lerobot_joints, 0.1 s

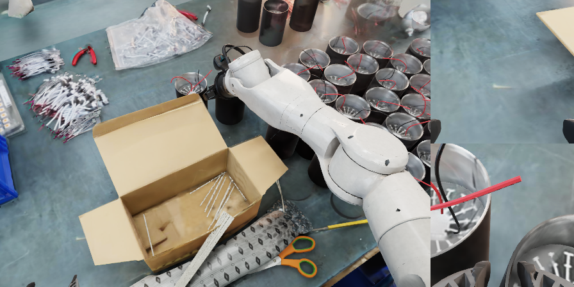R joints -16 -68 16 -36 71 41 -3, 725 -213 139, 66 9 -75, 20 -98 6, 22. L joints 117 -81 -124 -133 7 50 -50, 349 311 135, 77 -19 -61, -24 -97 0, 82. Camera 113 46 828, 52 -22 -83, -38 -92 0
{"right_j1.pos": -15.7, "right_j2.pos": -68.5, "right_j3.pos": 15.8, "right_j4.pos": -36.2, "right_j5.pos": 70.8, "right_j6.pos": 41.4, "right_j7.pos": -3.1, "right_grip.pos": 26, "left_j1.pos": 117.5, "left_j2.pos": -80.6, "left_j3.pos": -123.6, "left_j4.pos": -133.4, "left_j5.pos": 6.5, "left_j6.pos": 50.4, "left_j7.pos": -50.0, "left_grip.pos": 100}

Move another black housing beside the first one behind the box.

{"right_j1.pos": -16.1, "right_j2.pos": -68.0, "right_j3.pos": 16.0, "right_j4.pos": -37.0, "right_j5.pos": 71.0, "right_j6.pos": 41.5, "right_j7.pos": -3.6, "right_grip.pos": 28, "left_j1.pos": 117.5, "left_j2.pos": -80.6, "left_j3.pos": -123.6, "left_j4.pos": -133.4, "left_j5.pos": 6.5, "left_j6.pos": 50.4, "left_j7.pos": -50.0, "left_grip.pos": 100}
